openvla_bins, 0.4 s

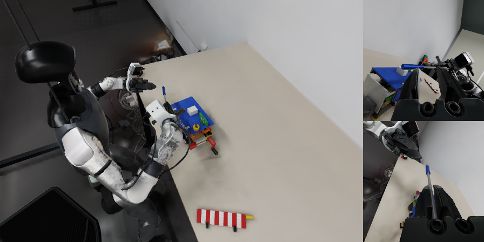R -55 -59 813, -15 -65 74, 79 -54 -31, 5. L -120 -137 874, 83 18 -53, -55 21 -81, 24. Camera 792, 0 -64 -77

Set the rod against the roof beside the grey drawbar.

128 128 128 128 128 128 0 128 122 117 181 137 106 72
